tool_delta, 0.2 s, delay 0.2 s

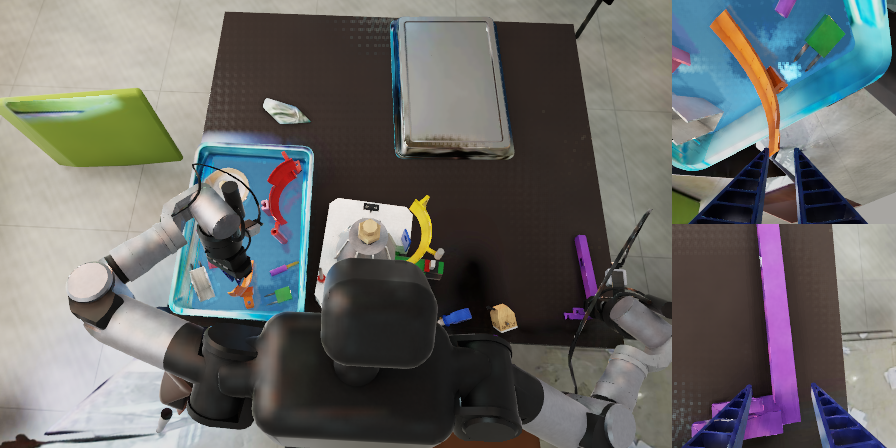R 705 1272 252, 18 89 42, 98 -15 -10, 51. L -263 1159 287, 4 96 -27, 84 -18 -51, 23. Camera 1341, -1 94 35, 100 1 0

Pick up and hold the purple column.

R499502528501500501501 L500500500500500500499
